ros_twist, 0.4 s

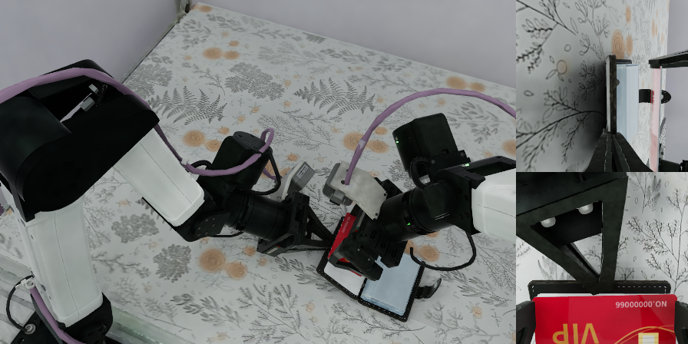R 287 44 63, 1 56 -83, 100 -3 -1, 85. L 284 70 38, 29 -84 -45, 0 -47 88, 2. Camera -119 -4 703, 56 26 -78, 42 -91 0

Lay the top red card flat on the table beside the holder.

right_twist: {linear: {x: -0.006, y: -0.092, z: 0.058}, angular: {x: -0.20, y: 0.02, z: 0.00}}
right_gripper: {position: 0.081}
left_twist: {linear: {x: -0.002, y: 0.002, z: 0.004}, angular: {x: 0.05, y: 0.02, z: 0.03}}
left_gripper: {position: 0.000}
